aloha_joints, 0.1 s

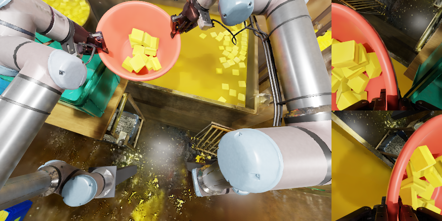R joints 91 -76 66 -90 -63 -15, 625 -83 517, 14 45 -88, -36 85 38, 18. L joints 67 -97 94 -113 -98 -37, 538 220 516, 36 -31 -88, -14 92 -38, 18. Camera 111 -4 953, 34 -4 -94, -5 -100 3
[1.162, -1.699, 1.635, -1.968, -1.711, -0.648, 0.20, 1.596, -1.320, 1.160, -1.573, -1.107, -0.263, 0.21]

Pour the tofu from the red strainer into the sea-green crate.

[1.188, -1.720, 1.620, -1.942, -1.710, -0.619, 0.00, 1.624, -1.326, 1.142, -1.587, -1.106, -0.232, 0.00]
